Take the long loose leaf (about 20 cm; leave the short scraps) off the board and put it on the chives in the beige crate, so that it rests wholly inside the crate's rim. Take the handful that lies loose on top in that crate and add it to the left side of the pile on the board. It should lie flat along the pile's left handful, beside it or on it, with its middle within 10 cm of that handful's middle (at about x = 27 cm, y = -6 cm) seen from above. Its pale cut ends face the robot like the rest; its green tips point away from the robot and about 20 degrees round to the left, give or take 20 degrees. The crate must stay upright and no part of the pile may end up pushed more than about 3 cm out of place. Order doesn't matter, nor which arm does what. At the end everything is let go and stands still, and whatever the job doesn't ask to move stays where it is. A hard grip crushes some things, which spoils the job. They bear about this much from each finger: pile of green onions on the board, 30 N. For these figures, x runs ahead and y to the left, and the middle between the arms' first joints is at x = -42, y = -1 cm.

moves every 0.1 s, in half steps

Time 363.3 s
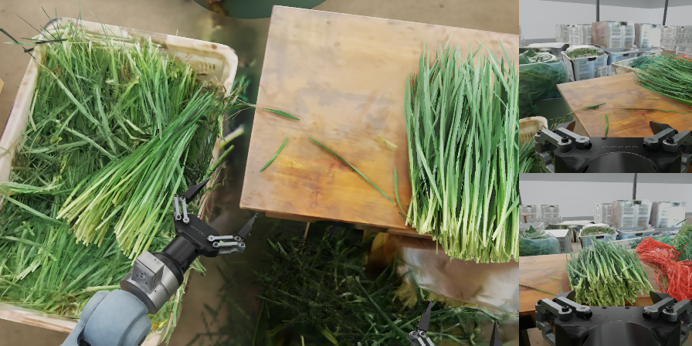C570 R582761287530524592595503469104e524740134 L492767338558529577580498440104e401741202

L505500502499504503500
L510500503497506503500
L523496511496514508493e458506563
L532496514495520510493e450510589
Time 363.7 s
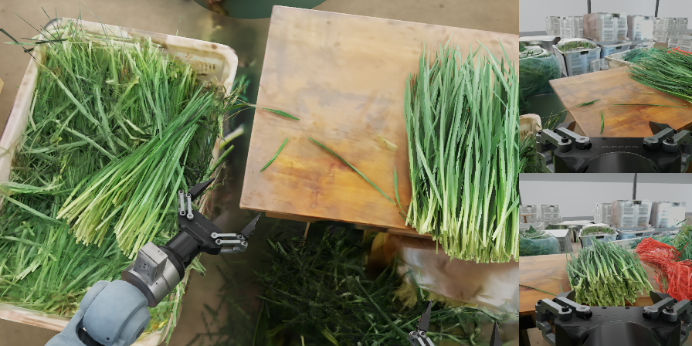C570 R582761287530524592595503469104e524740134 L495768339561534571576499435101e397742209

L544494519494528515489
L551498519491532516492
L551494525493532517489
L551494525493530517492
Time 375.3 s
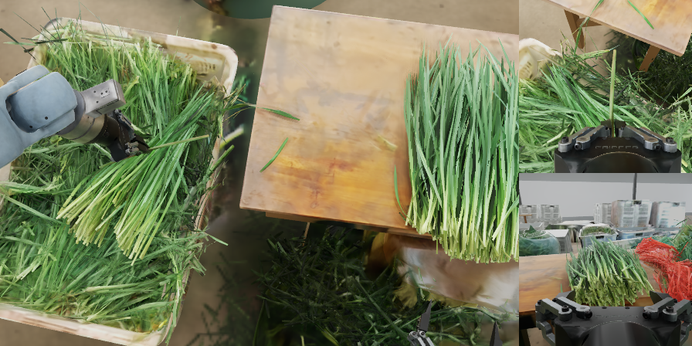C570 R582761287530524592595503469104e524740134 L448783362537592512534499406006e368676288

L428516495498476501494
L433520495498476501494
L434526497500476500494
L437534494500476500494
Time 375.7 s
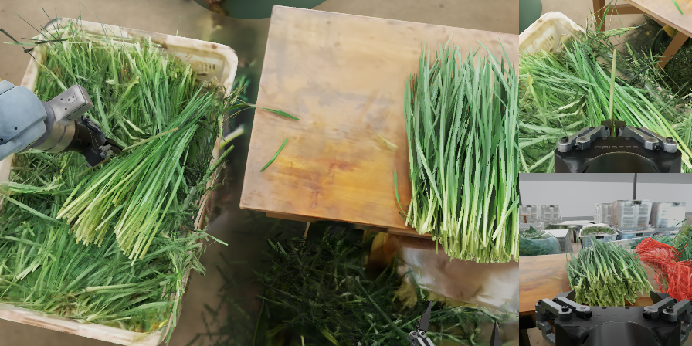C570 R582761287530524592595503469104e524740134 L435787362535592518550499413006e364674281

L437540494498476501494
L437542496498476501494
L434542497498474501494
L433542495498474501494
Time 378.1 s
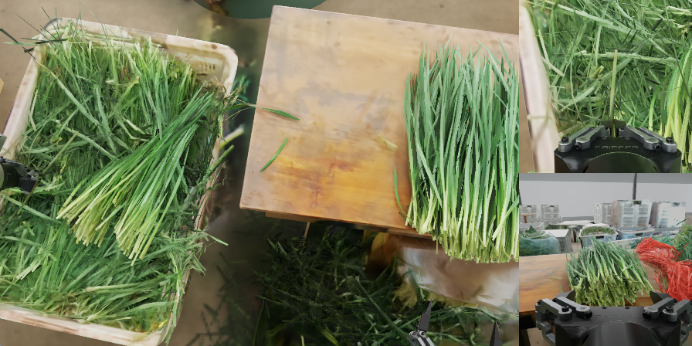C570 R582761287530524592595503469104e524740134 L389820363521592535588498452007e366675284

L499512496498500501520
L499508496500500500517
L496506495500500500506
L498504494
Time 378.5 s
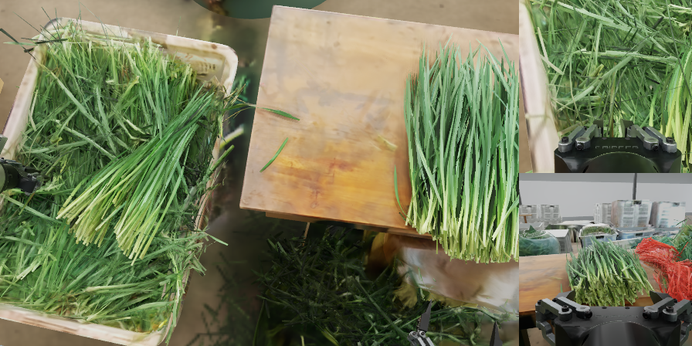C570 R582761287530524592595503469104e524740134 L389821363521592535588498452024e366675285

L499502496
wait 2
L510494499500500500505
L523486499500502500505
L552468503499502498516
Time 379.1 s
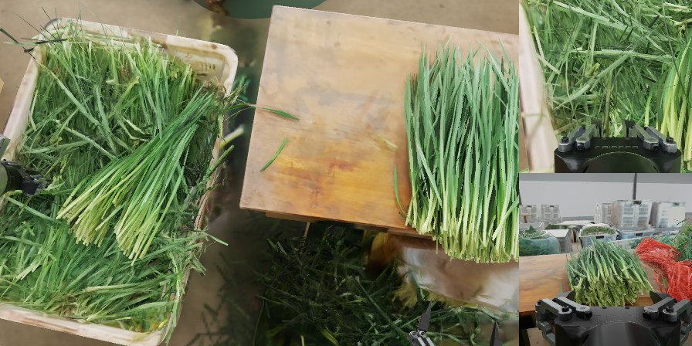C570 R582761287530524592595503469104e524740134 L391820361520592534588499452030e365675284

L574454506501502497513
L593444506503504497522
L596444503501504497516
L599442504501504497524
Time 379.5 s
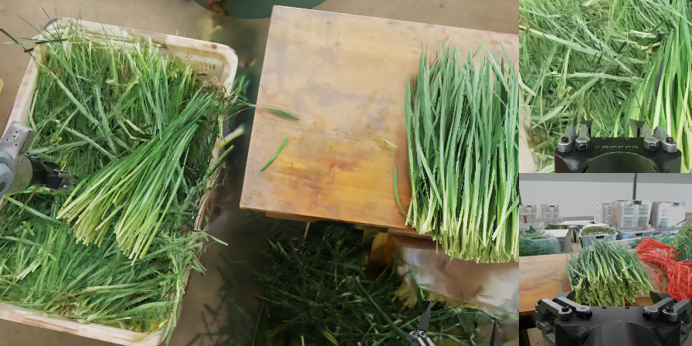C570 R582761287530524592595503469104e524740134 L406810361520592533587499451054e364673281

L599440506503504497517
L596440503503504497524
L596442503501504497516
L592444502501504497522
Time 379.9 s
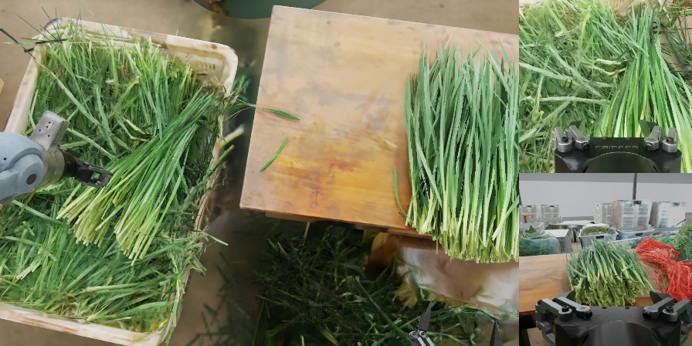C570 R582761287530524592595503469104e524740134 L423800361521592533586499450080e363673280

L590444505503504497515
L569458504503504497514
L550470504501504497507
L522486501
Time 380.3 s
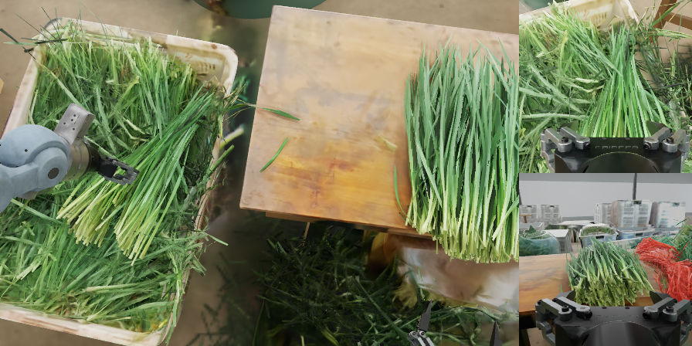C570 R582761287530524592595503469104e524740134 L434793361523591534585498448096e364674281

L512492504
L503496503
L503496503
L503496503
L503496503
L503496503
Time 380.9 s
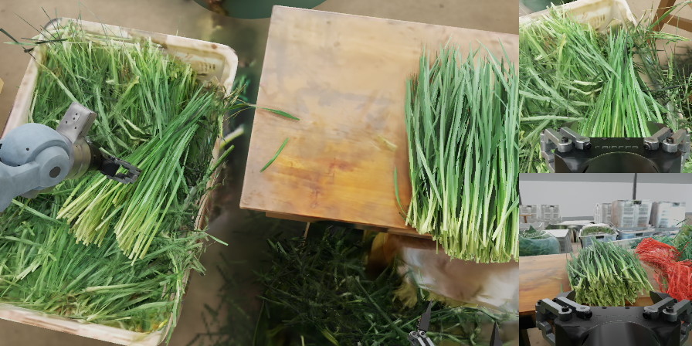C570 R582761287530524592595503469104e524740134 L435792362523591534585498448096e364674282

hold
hold
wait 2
L503508501
L503518501
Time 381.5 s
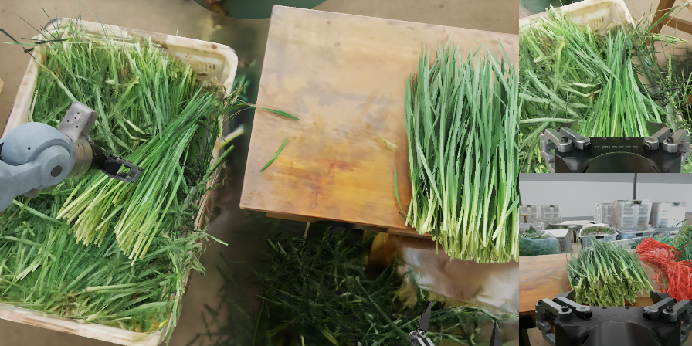C570 R582761287530524592595503469104e524740134 L436792362524591534585498448096e365674283

L505540502
L504558501501498502500
L506568500
L506570498
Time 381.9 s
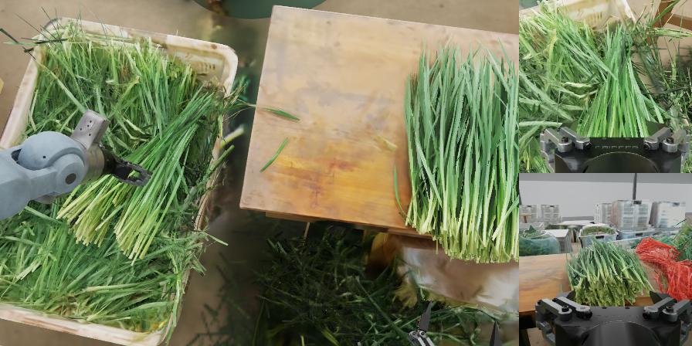C570 R582761287530524592595503469104e524740134 L439802364524591535585498448096e368677289

L503572501
L499572504
L498566505
L495560504
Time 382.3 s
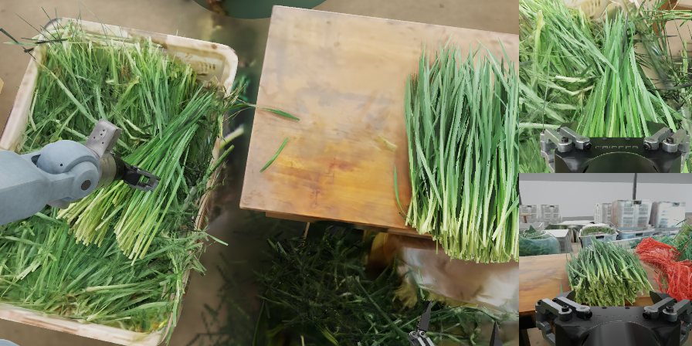C570 R582761287530524592595503469104e524740134 L441815365523591535585498448096e374682296

L494548502
L494540500
L496526499
L495518498
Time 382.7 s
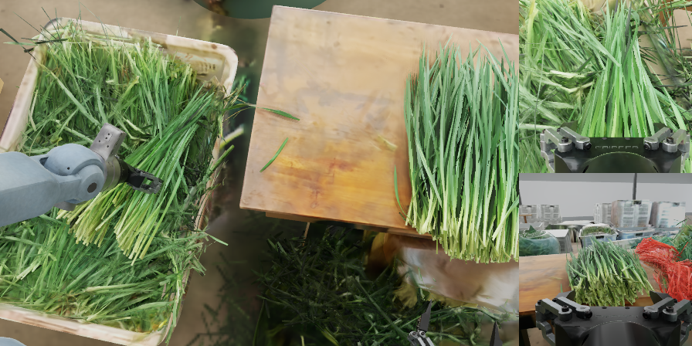C570 R582761287530524592595503469104e524740134 L441821366523591535586499448096e377685299

L495512498498498501460
L496508495498500501460
L497504497500500500460e496506493
L498504494500500500460
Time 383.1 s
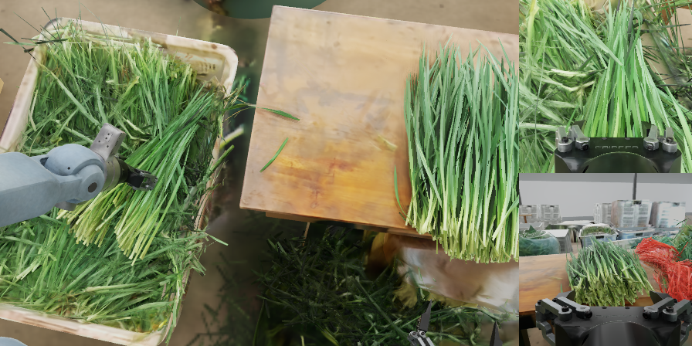C570 R582761287530524592595503469104e524740134 L441821366523591535586499449071e377686299

L498504494500500500460
L499504496500500500460
L499504496498500501460
L499494496
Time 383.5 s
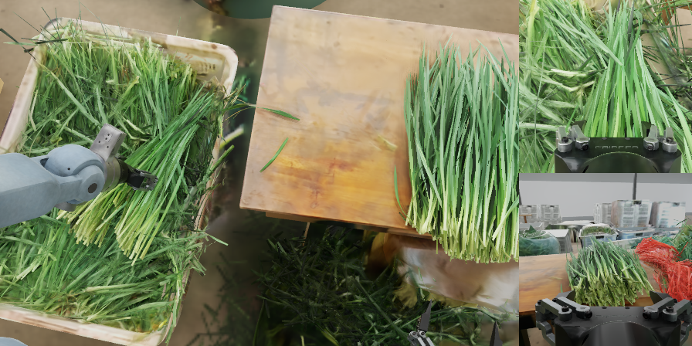C570 R582761287530524592595503469104e524740134 L441821366522591535586499449071e376686298

L499484496
L505458496
L512436504502498499490
L542416513503492497490
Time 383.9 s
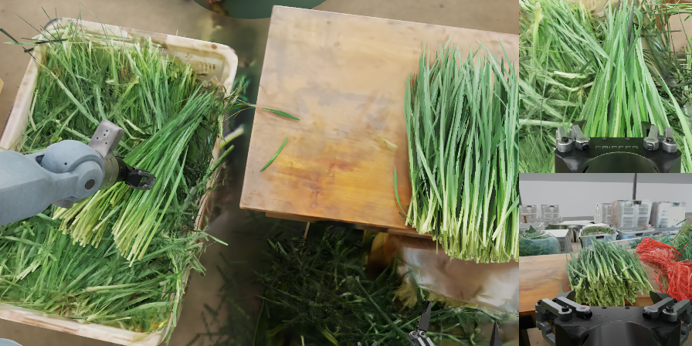C570 R582761287530524592595503469104e524740134 L441814365521592534587499450071e374683296

L563412510503490497490
L581408508503490497490
L580408506504488499490
L587408506503490497490
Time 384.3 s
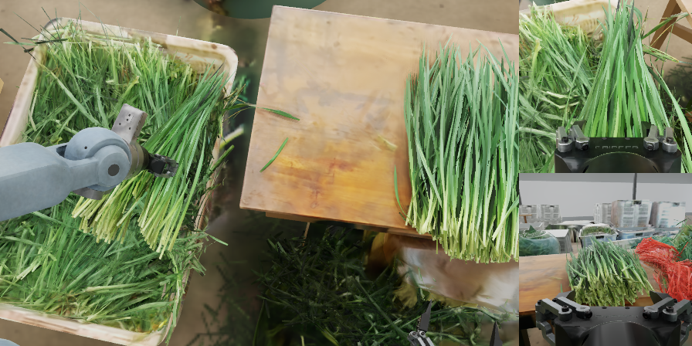C570 R582761287530524592595503469104e524740134 L454798365517592536591499459071e375682297

L589408506503490497490
L582412510504490499490
L581414508503490497490
L560434509503492497490
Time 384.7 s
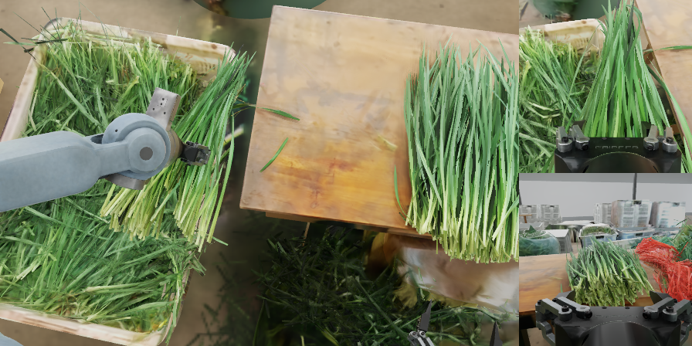C570 R582761287530524592595503469104e524740134 L469782365515591538594499466070e380683303

L541454509
L517478507
L506488506
L502492506
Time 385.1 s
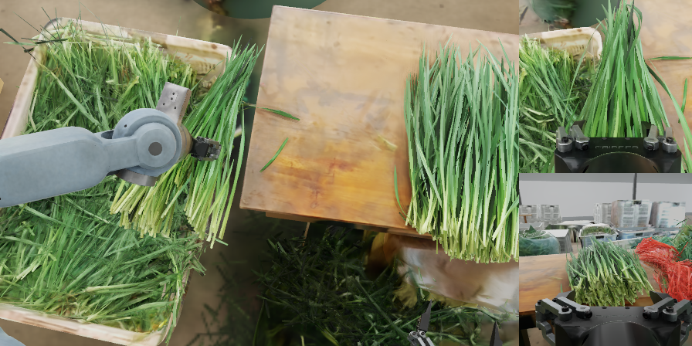C570 R582761287530524592595503469104e524740134 L472779365515591538594498467070e382683304

L502492506
L500492506
L502492506
L499496504
hold
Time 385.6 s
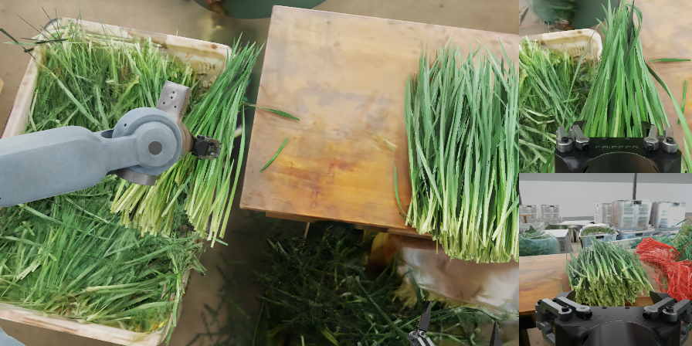C570 R582761287530524592595503469104e524740134 L473778366515591539594498467070e382683305

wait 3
L507500502500498500490
L513500502
L532500502500498500490
L544500504500496500490
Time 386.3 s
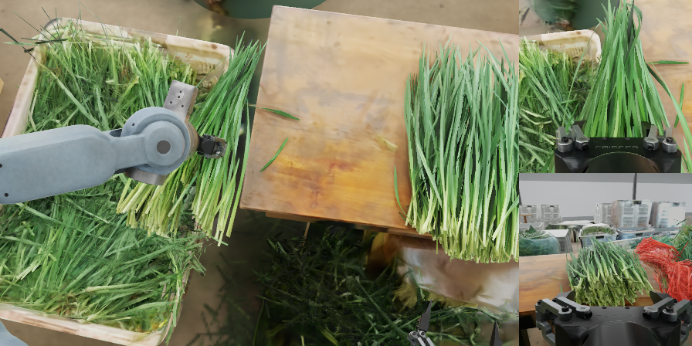C570 R582761287530524592595503469104e524740134 L476778366514591539595499469070e385684307

L561500506500496500490
L566500509498494501490
L571500510498494501490
L570500512500494500490
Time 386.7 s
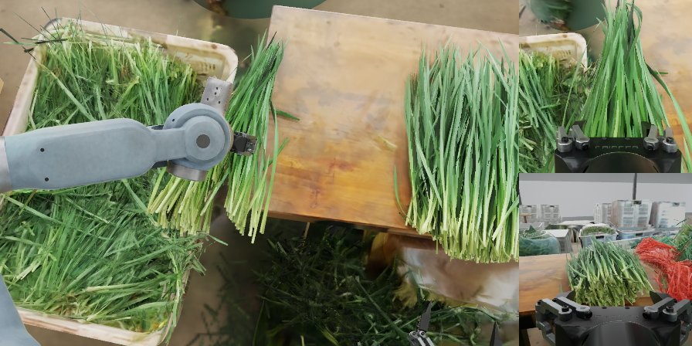C570 R582761287530524592595503469104e524740134 L489779367512591538596499472070e397687315

L569500510500494500490
L568500508500494500490
L569500510500494500490
L568500508500494500490
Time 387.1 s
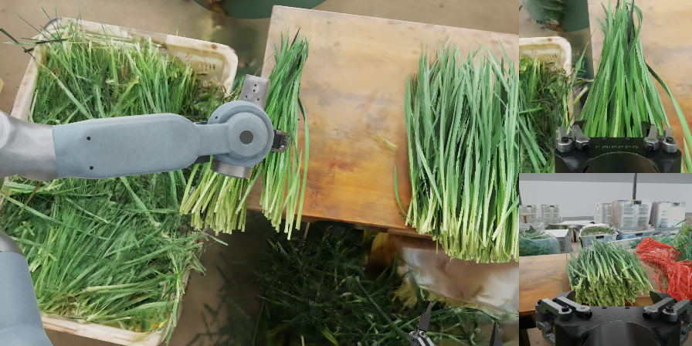C570 R582761287530524592595503469104e524740134 L503779368511592539597499476070e410690321

L566500509500494500490
L566500509500494500490
L567500511500494500490
L569500510498494501490
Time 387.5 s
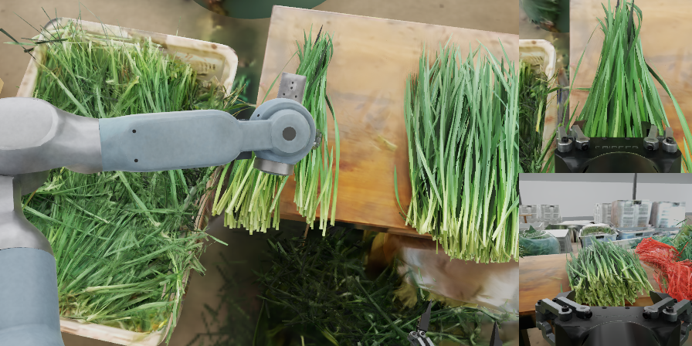C570 R582761287530524592595503469104e524740134 L517779370509592539598499480070e424692325

L569500510498494501490
L567500511500494500490
L567500511500492500490
L566500509500492500490e576488506
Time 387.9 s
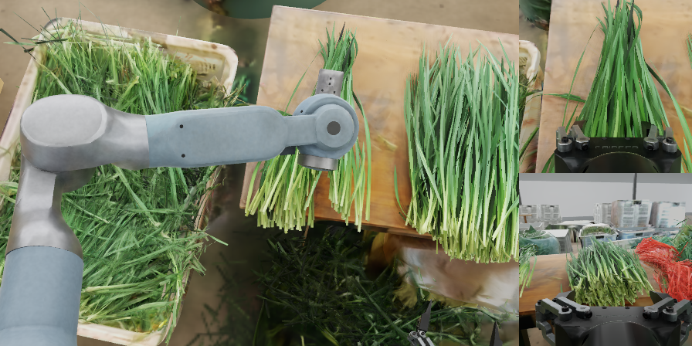C570 R582761287530524592595503469104e524740134 L530780371508592538599499484070e439694327

L569500510500494500490e577484503
L564500514500494500490
L563504512500494500490
L565504510500494500490
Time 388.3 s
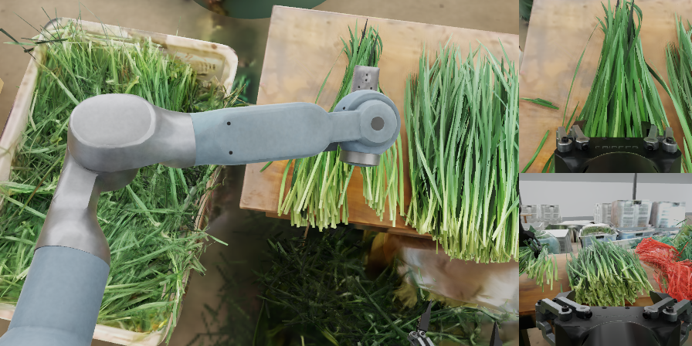C570 R582761287530524592595503469104e524740134 L544780372506592538599498487070e453693326

L565508505
L563514506500496500490
L552524503
L540528501
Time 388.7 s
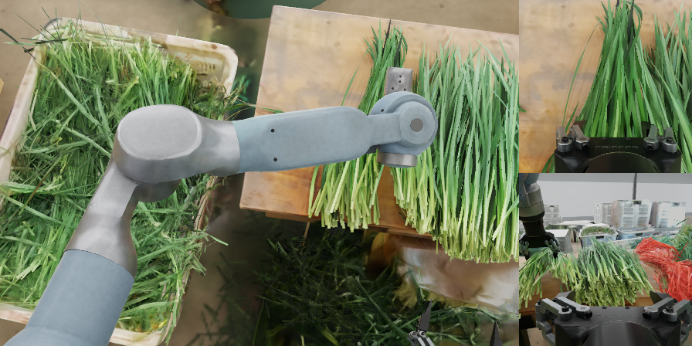C570 R582761287530524592595503469104e524740134 L556783373506592538599498489070e467694323

L528526501
L519524500
L515524499
L512522498
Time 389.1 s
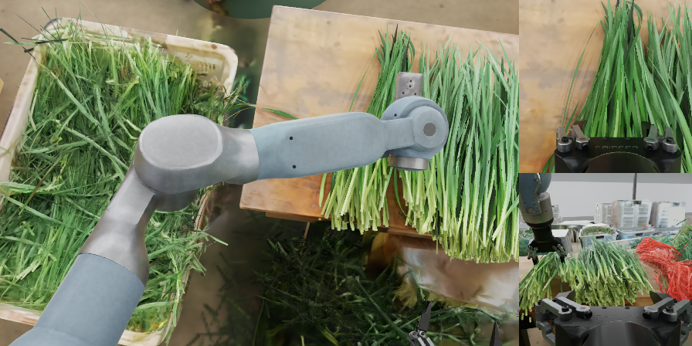C570 R582761287530524592595503469104e524740134 L560787373506592538599498490070e472696321

L509518497
L506512498
L502514499
L504516499
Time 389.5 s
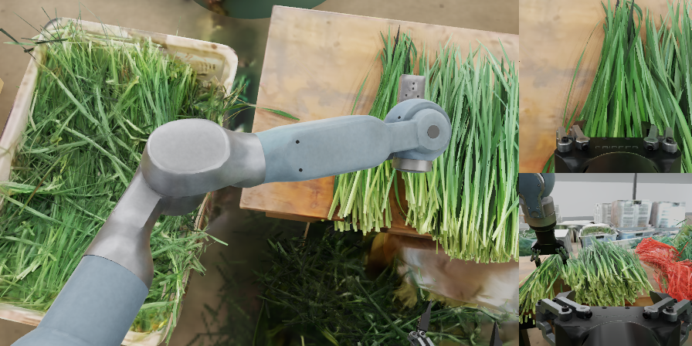C570 R582761287530524592595503469104e524740134 L562789373506592538599498490070e474697320

L503518497
L503516497499500503518
L501512497499500503518
L499508498500500500516
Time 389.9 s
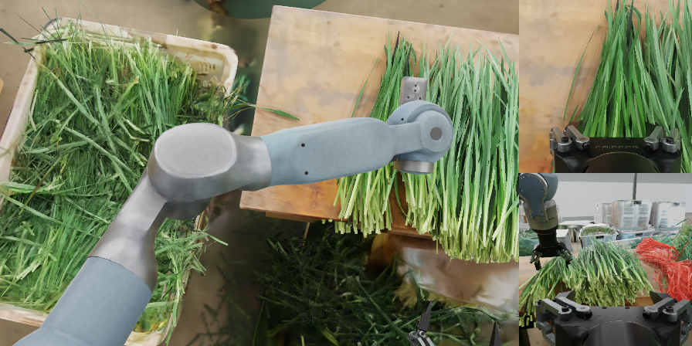C570 R582761287530524592595503469104e524740134 L563790373505592538599498490084e476698319

L499506496500500500506
L497506497
L497506497
L497506497
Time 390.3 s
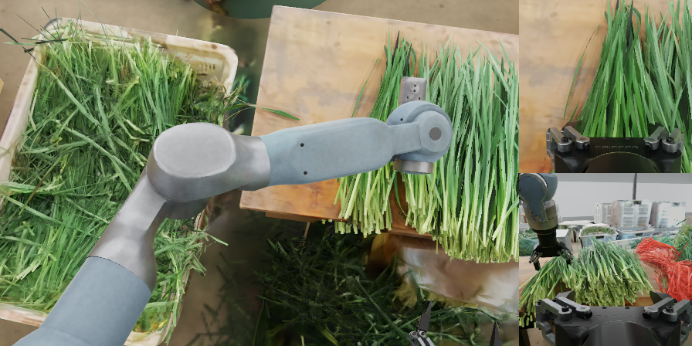C570 R582761287530524592595503469104e524740134 L562790373505592538599498490087e476698319

L499506496
L499504498
hold
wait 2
L499492496
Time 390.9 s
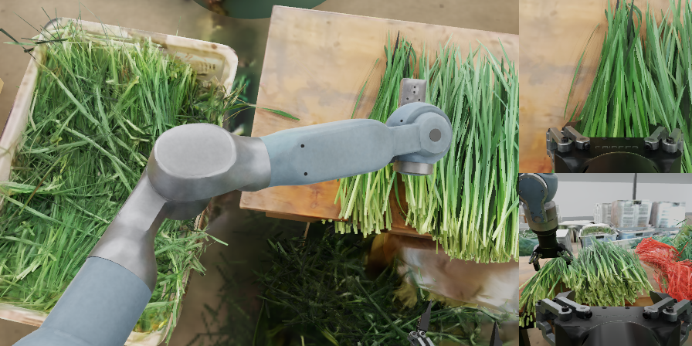C570 R582761287530524592595503469104e524740134 L562791373505592538599499490087e476698319

L499482492
L499456485
L501434483
L495420474505502496506
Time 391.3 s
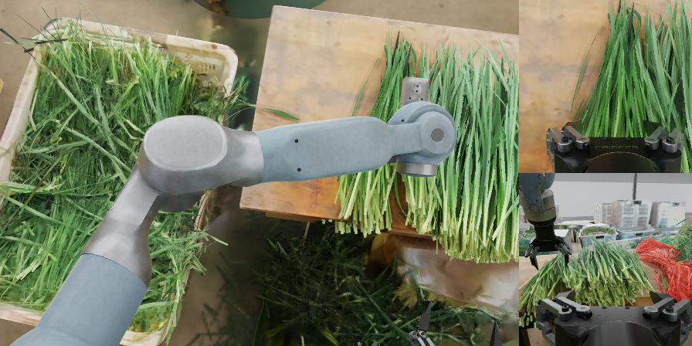C570 R582761287530524592595503469104e524740134 L561783369504592538600499491088e473694321

L488416466508502497506
L484416459508502497512
L487414456507504496509
L486434467506504498509
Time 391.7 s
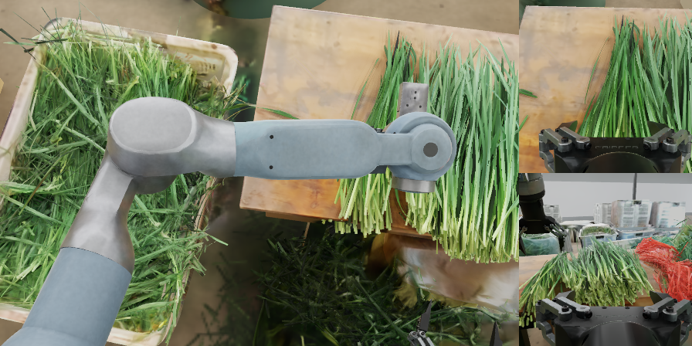C570 R582761287530524592595503469104e524740134 L556768362505590543600499490099e465689325

L492454477e484458510
L498478488e494468506
L499486504
L499496504
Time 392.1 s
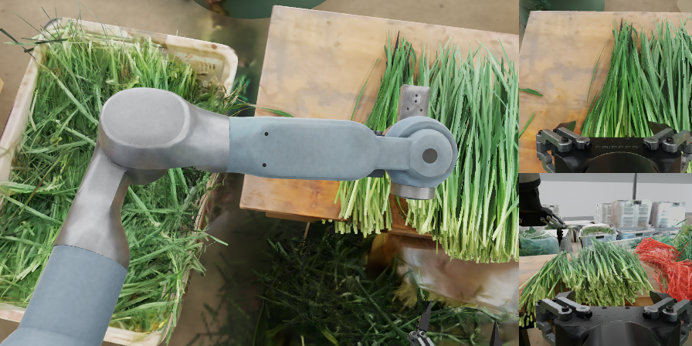C570 R582761287530524592595503469104e524740134 L556764360506590543599499489102e464684326

hold
hold
hold
hold
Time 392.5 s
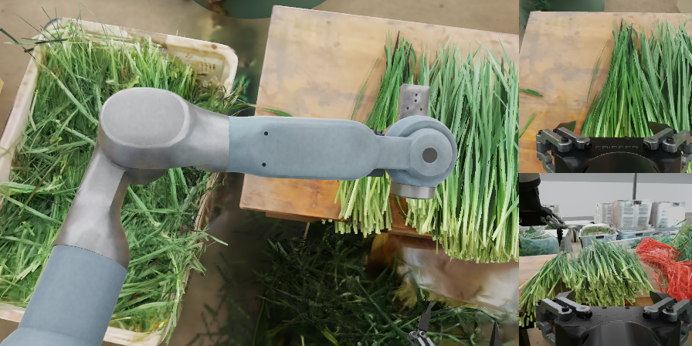C570 R582761287530524592595503469104e524740134 L556764360506590544599499489102e464684326

hold
hold
hold
hold
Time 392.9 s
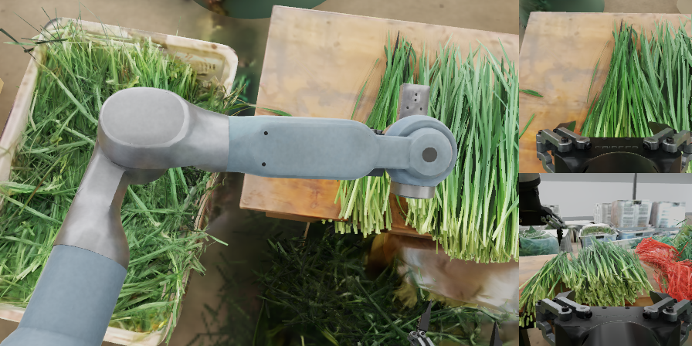C570 R582761287530524592595503469104e524740134 L556764360506590544599499489102e463684326

hold
hold
hold
hold
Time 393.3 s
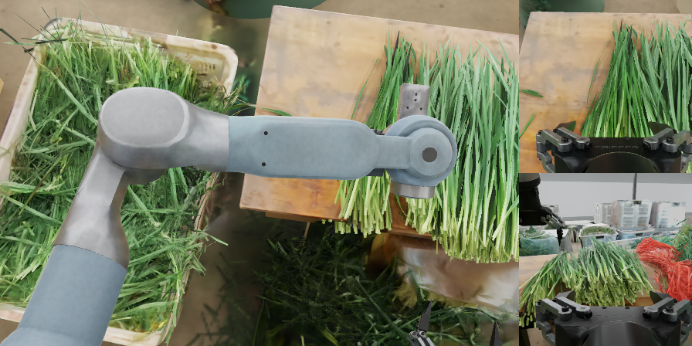C570 R582761287530524592595503469104e524740134 L556764360506590544599499489102e463684326

done
